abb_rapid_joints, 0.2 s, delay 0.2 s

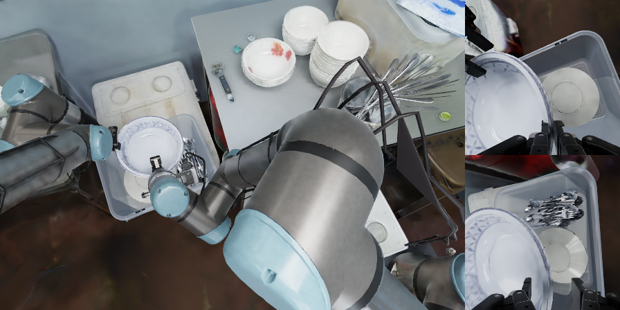R joints 130 -38 105 -188 -103 -53, 496 110 -96, 52 15 -84, -85 5 -52, 52. L joints 69 -46 97 -142 -109 -6, 622 209 -66, -9 -30 -95, 24 92 -32, 10. Camera 148 -4 756, 37 -13 -92, -32 -95 0
T_ROB_R: MoveAbsJ [129.6,-37.5,104.8,-187.7,-102.7,-53.5], vmax, fine, tool0;
T_ROB_R: g_MoveTo 52.2;
T_ROB_L: MoveAbsJ [68.6,-46.2,96.7,-141.7,-108.6,-6.4], vmax, fine, tool0;
T_ROB_L: g_MoveTo 9.9;

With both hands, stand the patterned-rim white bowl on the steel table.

T_ROB_R: MoveAbsJ [129.5,-37.2,104.3,-187.6,-102.7,-53.6], vmax, fine, tool0;
T_ROB_R: g_MoveTo 11.1;
T_ROB_L: g_MoveTo 0.0;
